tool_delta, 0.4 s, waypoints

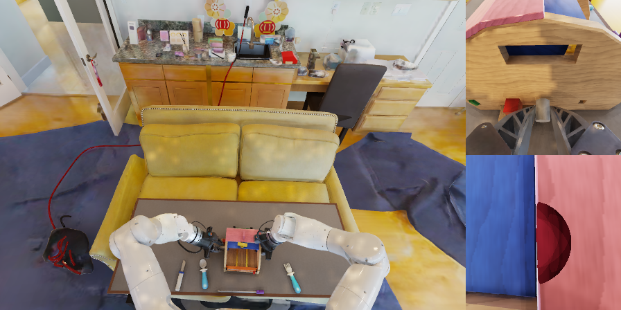R 177 1199 453, -27 96 2, 7 -1 100, 27. L -20 1199 464, 72 70 -3, -4 1 -100, 15. Camera 1451, 2 74 67, 100 -3 0

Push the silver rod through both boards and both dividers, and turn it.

R499498460500500500502 L500500500500500500485
